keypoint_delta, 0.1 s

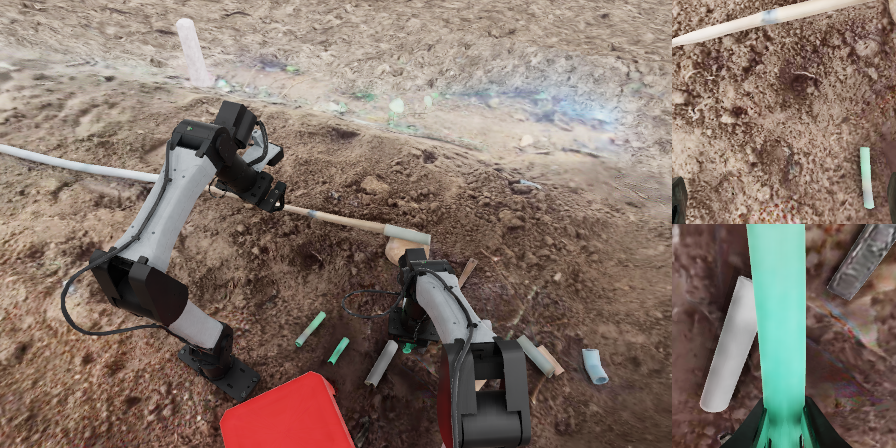R 157 805 362, -3 100 -6, 99 2 -16, 17. L -162 584 598, 23 89 39, 86 1 -51, 98. Camera 1254, 0 75 66, 100 0 0

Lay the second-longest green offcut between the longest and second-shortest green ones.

R459494508509500508495500503 L500500500504499497497500502
